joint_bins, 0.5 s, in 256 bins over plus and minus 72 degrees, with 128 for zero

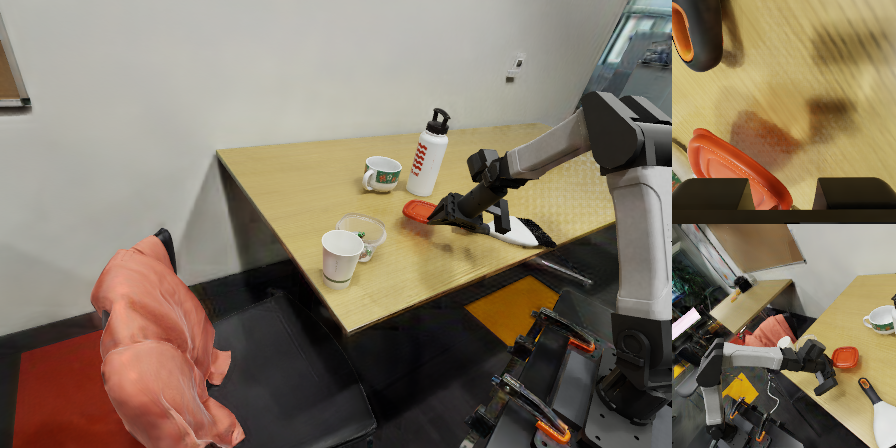R joints -39 129 82 -14 -8 106, 446 -274 73, 45 -18 -87, -51 75 -42, 10. Camera 173 519 534, 49 -68 -55, -74 -65 14

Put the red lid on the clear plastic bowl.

128 128 129 127 128 128 18
